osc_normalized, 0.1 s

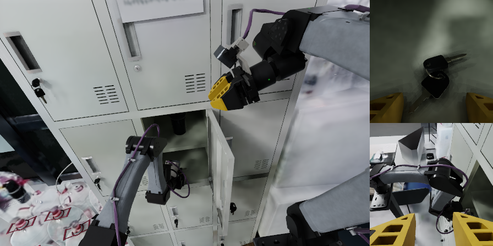R 216 -63 547, 8 91 -41, 100 -8 1, 30. L 444 83 12, 79 -32 -52, -37 -93 -1, 54. Camera -140 22 727, 83 -2 -56, -9 -99 -10

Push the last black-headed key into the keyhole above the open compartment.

[0.000, 0.000, 0.000, 0.000, 0.000, 0.000, 0.36, -0.011, 0.005, -0.001, 0.000, 0.000, 0.000, -0.17]
